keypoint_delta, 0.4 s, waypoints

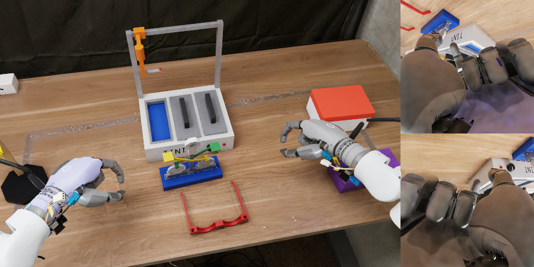R 215 770 551, -52 84 15, -14 9 -99, 20, tips -61 -145 229, -57 -172 229, -30 -142 132, -9 -145 128, 10 -152 121. L -180 742 416, 48 86 16, -17 -9 98, 18, tips -53 158 213, -52 184 214, -24 158 120, -4 160 116, 15 165 107. Camera 885, 0 79 61, 100 0 0

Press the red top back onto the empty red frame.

R644483470567515532527514533t499501501i499498501 L444448446489514473480508463t500501500i500499500m500500500r500500500
